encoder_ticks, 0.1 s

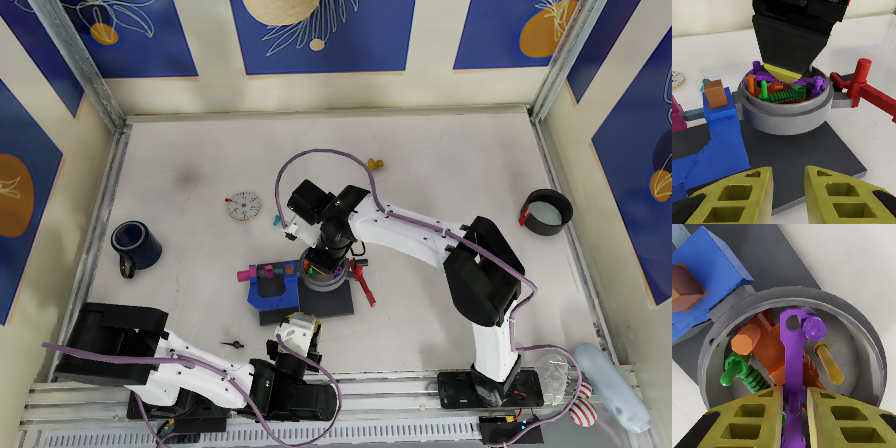R joints 51 110 87 -55 -2 -7, 255 15 96, 10 18 -98, 86 -52 -1, 11. L joints -98 85 27 -5 -74 -62, 128 52 104, 93 -26 -25, -27 -96 -1, 15. Camera -175 -7 977, 51 0 -86, -3 -100 -1
2629,3297,3036,1427,2025,1964,11,928,3019,2353,1990,1202,1342,15

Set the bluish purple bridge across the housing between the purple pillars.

2628,3298,3046,1418,2021,1949,0,928,3019,2353,1990,1202,1342,16
